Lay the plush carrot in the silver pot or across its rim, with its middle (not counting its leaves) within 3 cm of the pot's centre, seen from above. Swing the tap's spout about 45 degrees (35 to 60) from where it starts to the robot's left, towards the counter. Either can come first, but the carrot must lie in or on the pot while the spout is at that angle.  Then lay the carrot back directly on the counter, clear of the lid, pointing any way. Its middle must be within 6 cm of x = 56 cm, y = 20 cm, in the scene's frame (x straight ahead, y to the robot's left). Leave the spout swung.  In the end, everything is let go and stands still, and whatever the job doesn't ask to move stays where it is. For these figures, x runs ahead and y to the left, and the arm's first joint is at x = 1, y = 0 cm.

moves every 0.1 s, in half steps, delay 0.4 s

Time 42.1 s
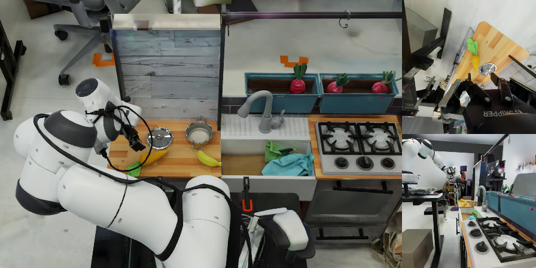C553 R447844503531594516455500589059e425716397

hold
hold
hold
hold
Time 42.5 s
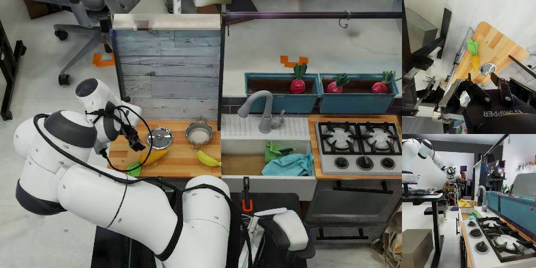C553 R447844503531594516455500589059e425716397

hold
hold
hold
hold
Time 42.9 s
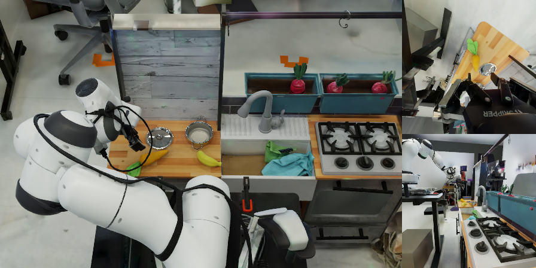C553 R447844503531594516455500589059e425716397

done
